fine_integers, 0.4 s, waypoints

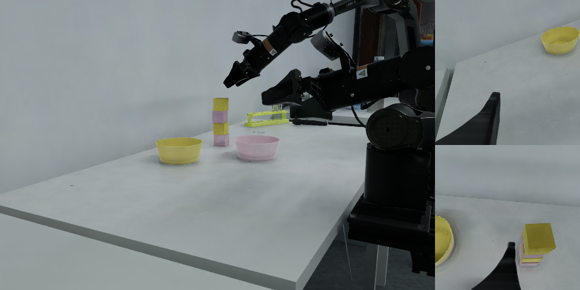R 460 -70 188, 75 7 -65, 10 -100 0, 69. L 180 290 171, 96 -4 -28, -13 -94 -30, 100. Camera -63 967 245, 47 -86 -20, -88 -48 0
45994,-7014,18756,-28183,-1436,-12920,6899,17993,29028,17143,-23469,4363,-17761,9980

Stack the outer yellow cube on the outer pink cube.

44990,-7200,19249,-28214,-1494,-12831,6974,17996,29019,17160,-23473,4355,-17773,9980
